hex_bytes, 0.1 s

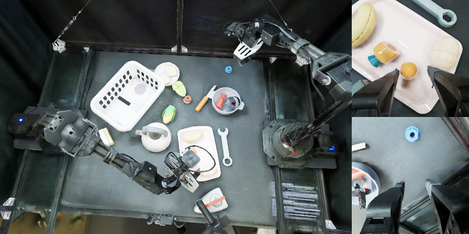R 290 812 548, 0 100 1, 73 -1 68, 31. L 73 905 129, 55 72 43, 69 -11 -72, 41. Camera 942, 0 94 34, 100 0 0

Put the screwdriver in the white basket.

80080080080080080078B8857F57A58157E17F44F7
